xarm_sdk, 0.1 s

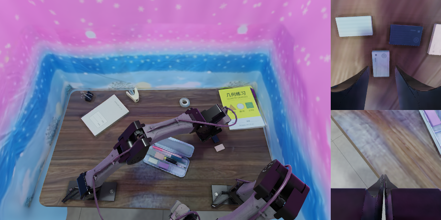R -64 -41 57, 58 68 -45, 77 -63 5, 0. L 264 -187 27, 22 -41 -89, -88 -47 0, 39. Camera -90 -18 891, 49 2 -87, 3 -100 -1
right.set_servo_cartesian([-63.9, -41.5, 57.0, 173.9, -63.2, 56.2])
right.set_gripper_position(0)
left.set_servo_cartesian([264.0, -187.3, 26.8, 179.8, -27.6, -61.6])
left.set_gripper_position(377)

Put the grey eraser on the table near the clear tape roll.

right.set_servo_cartesian([-63.9, -41.5, 57.0, 173.8, -63.2, 56.3])
left.set_servo_cartesian([262.8, -187.1, 44.7, 179.9, -29.3, -62.0])
